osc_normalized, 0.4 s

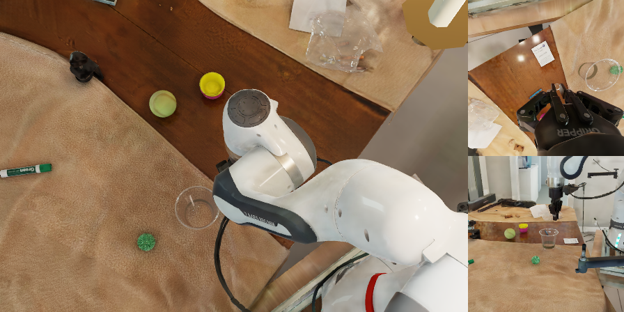R 344 36 143, -2 -1 -100, 16 99 -1, 18. Camera 88 259 1393, 23 -16 -96, -59 -80 0

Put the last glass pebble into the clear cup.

[0.040, 0.540, 0.107, 0.000, 0.002, -0.246, 1.00]
